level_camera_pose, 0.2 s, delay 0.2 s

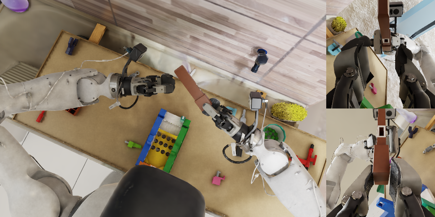R 127 844 190, -78 -15 61, 22 84 49, 19. L 21 839 247, 98 -18 -4, -18 -83 -53, 29. Camera 1060, 0 98 21, 100 0 0
R532711298422485561522584549019 L505710312598482496482417447029

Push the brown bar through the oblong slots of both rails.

R538709292416492554534570563000 L493712317599504490496426433030
